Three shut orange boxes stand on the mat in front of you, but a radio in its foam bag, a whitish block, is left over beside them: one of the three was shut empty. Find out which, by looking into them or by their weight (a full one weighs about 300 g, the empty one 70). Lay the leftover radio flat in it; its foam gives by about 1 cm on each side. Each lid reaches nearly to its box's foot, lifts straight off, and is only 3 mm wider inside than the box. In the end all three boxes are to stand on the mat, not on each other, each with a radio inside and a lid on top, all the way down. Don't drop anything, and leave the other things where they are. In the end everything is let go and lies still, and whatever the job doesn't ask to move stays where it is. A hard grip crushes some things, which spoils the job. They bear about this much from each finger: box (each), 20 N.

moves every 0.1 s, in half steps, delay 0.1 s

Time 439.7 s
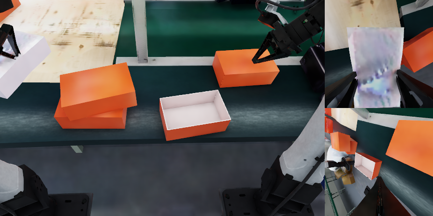C556 R563599357437578498571559539000 L409584347508597524596499472079

L597474489510524496490
L595474489510522496490
L592474489510520496490
L590474487508520497490
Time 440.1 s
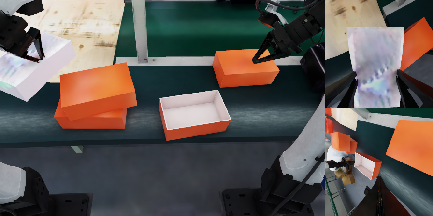C556 R563599357437578498571559539000 L426583346513597522590498457079

L590474487510518498490
L587474487510518498490
L586476486510518496490
L585476490510518496490
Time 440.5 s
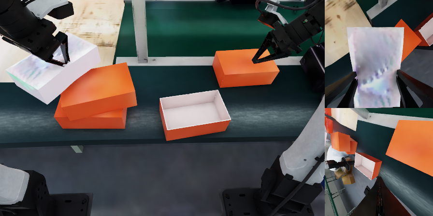C556 R563599357437578498571559539000 L439583344515597520585498447079

L585476490510518496490
L586476492510518496490
L588476493510518496490
L585476496510518496490
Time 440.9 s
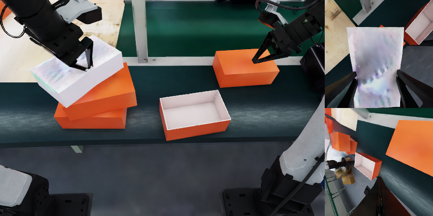C556 R563599357437578498571559539000 L455583341518597517576498435079

L588476499511518494490
L591474504511518494490
L591470507513518493490
L592468509511518491490
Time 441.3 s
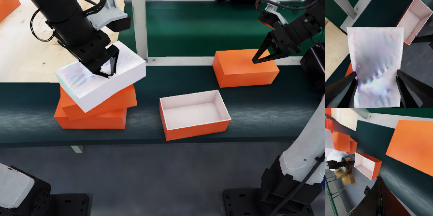C556 R563599357437578498571559539000 L469584338519597515568498426079

L593468507511518491490
L592470506510518493490
L595470503511520491490
L595470503510520490490
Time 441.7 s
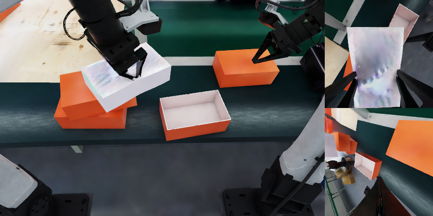C556 R563599357437578498571559539000 L483584338520597513559498419079

L593470501510520490490
L596470501508520491490
L596472499508520491490
L592472497506520491490
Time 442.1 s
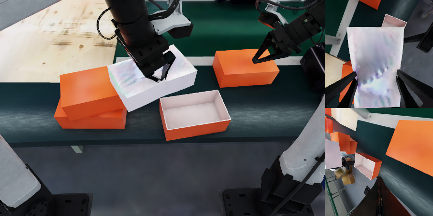C556 R563599357437578498571559539000 L498584337523597511548499413079

L586486494506522491490
L585498493504522493490
L579506490504522493490
L571522496504524490490
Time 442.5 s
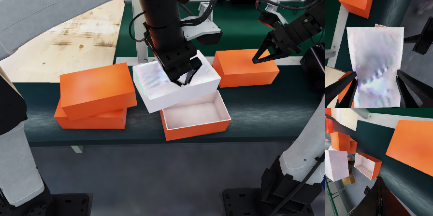C556 R563599357437578498571559539000 L510587335522597508539498408079

L557528502507524487490
L545530505507524487490
L540532502505522489490
L541524501504522487490
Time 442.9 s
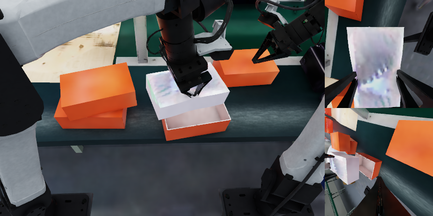C556 R563599357437578498571559539000 L515595335523597507532499405079

L540516499504520487490
L534510499504518487490
L531506500504516487490
L530504498503516489490
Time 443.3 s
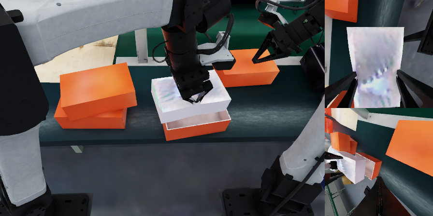C556 R563599357437578498571559539000 L518600335524597506527499404079

L528500497503514489490
L528500497501514490490
L527502495501514490490
L524500495501512490490
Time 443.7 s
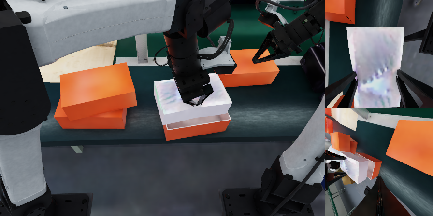C556 R563599357437578498571559539000 L519603335525597506524499403079

L521494495501510490490
L521488495501510490490
L520486497501508490490
L520486497501508490490
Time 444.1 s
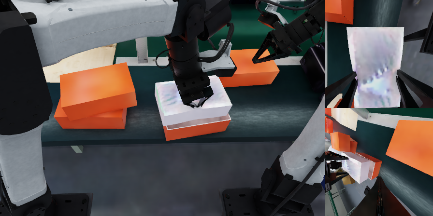C556 R563599357437578498571559539000 L519604335525597505523500403079

L518486495500508492490
L517486497501508493490
L513488498500506494490
L510488501
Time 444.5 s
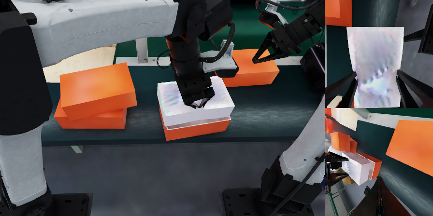C556 R563599357437578498571559539000 L521604334527596504520498402079

L507488504
L506490506
L501494504
hold
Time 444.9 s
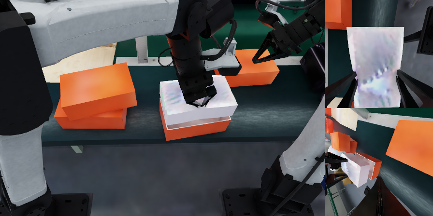C556 R563599357437578498571559539000 L522602335529595504519499402079

hold
L497502500
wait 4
L497514500
L497528500500498500490
L497542500
L497552497
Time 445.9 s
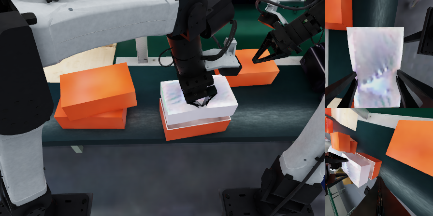C556 R563599357437578498571559539000 L522604335529596504519499402079

L499554499
L503554503
L503542503
L503540503
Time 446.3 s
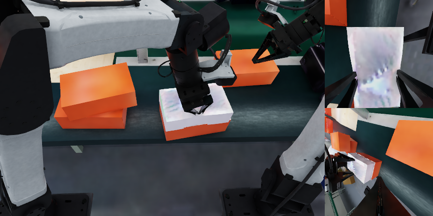C556 R563599357437578498571559539000 L522611334528596504519498402079

L503538503
L500540503
L497538500
L497534500
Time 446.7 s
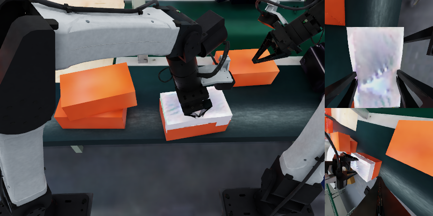C556 R563599357437578498571559539000 L522615335529596504519499402079

L499530499
L499532499
L497530497
L494530497
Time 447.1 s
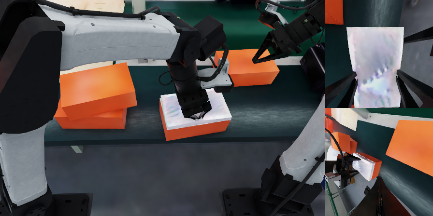C556 R563599357437578498571559539000 L523618335530595505519499402079

L494530497
L494526497
L494522494
L494518497
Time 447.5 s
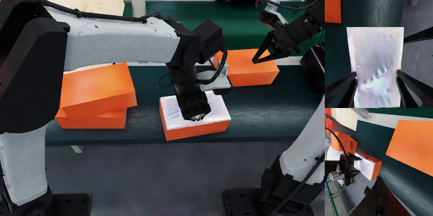C556 R563599357437578498571559539000 L523619335530595505519499402078

L493516496
L493516496
L493516496
L493512496
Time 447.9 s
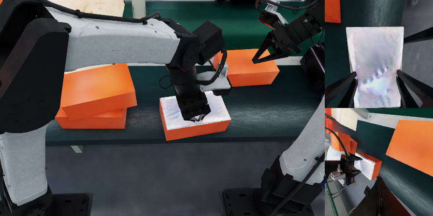C556 R563599357437578498571559539000 L522620335529595504519499402078

L496506499
hold
hold
hold
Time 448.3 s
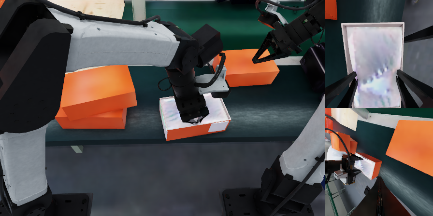C556 R563599357437578498571559539000 L522621334529596504519499402078

hold
hold
L500500500500498500514
L500500500500498500506
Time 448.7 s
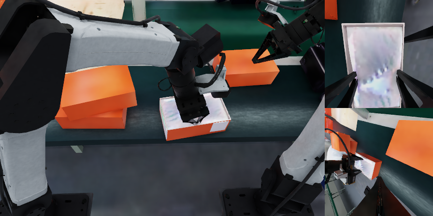C556 R563599357437578498571559539000 L522621334529596504519499402081

hold
hold
hold
hold
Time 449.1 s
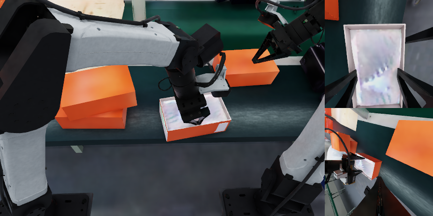C556 R563599357437578498571559539000 L522621335529595505520499402084

hold
L497492497
L497484497
L497470497
L497456500
L500428503
L501408501
L499422499
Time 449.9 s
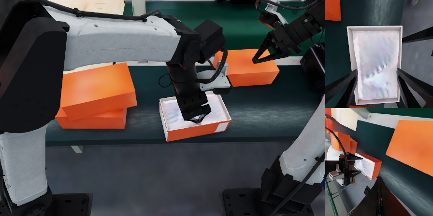C556 R563599357437578498571559539000 L522617335529596504520498402084

L494448494
L489472492
L491484494
L494484497
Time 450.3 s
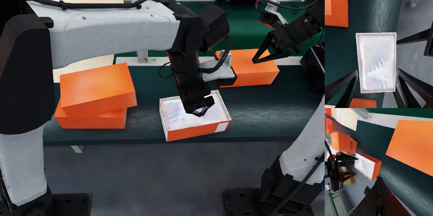C556 R563599357437578498571559539000 L522611335529596504520498402084

L499482499
L500482500
L501482501
L503486503
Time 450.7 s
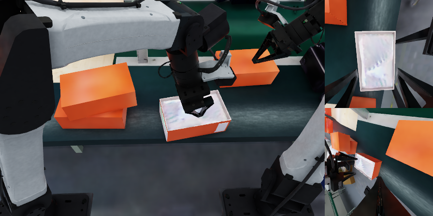C556 R563599357437578498571559539000 L522610334528596504520498402084

L501492501
hold
hold
hold
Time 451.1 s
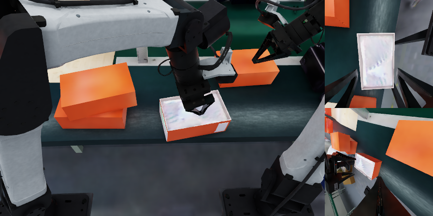C556 R563599357437578498571559539000 L522609335529596505520499402084

R483498497500496500500 L486496500499490499460
R467496496 L472490500496480496460
R446494495500492500500 L455482498493466493460
R429490493500490500500 L442482502491456492460
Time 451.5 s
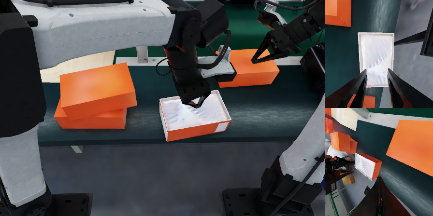C556 R560599357437578496571559539000 L519606334530595506526498404035

R421482493501488499500 L441484504489450489464
R422476491504490499500 L442486502487448490486
R425476491504492499500 L443488501486446489500
R426478490504492499500 L443488501486446489500
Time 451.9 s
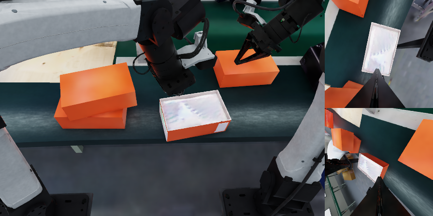C556 R548599356438578490568559544000 L509601334534594511549492413000

R426480493504492499500 L441490501484446488500
R425482491504492499500 L442492502484446488500
R425482491504492499500 L441496501484446488500
R426480493504492499500 L441500501483448489500
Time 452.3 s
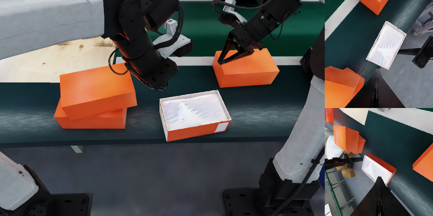C556 R536598355440578485565559547000 L498596335536592516570484430000

R426480493503492500500 L439502500483448489500
R426480495506494500500 L438504501484448490500
R425480500507494501500 L436510497483448489500
R424480504507492501500 L436512497481448490500
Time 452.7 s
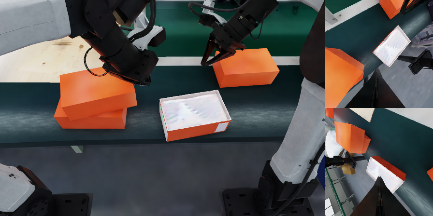C556 R525598353441579480563560550000 L488593335538590521584476451000

R424480507507492501500 L433516497481448490500
R424486507507492501500 L435516498481448490500
R424498504503492500500 L435522495481448490500
R422502503500492500500 L435522495481448490500
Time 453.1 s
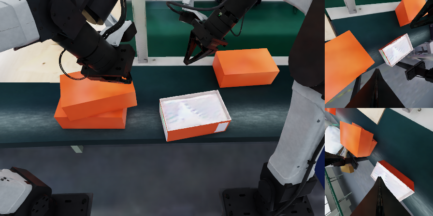C556 R515596352442579479560559554000 L478592335537589526591470473000

R422502505503492500500 L435524495481448490500
R422500503503492500500 L435522495481450490500
R422502503504492501500 L435524495483450489500
R424502504504492501500 L436524494481450488500
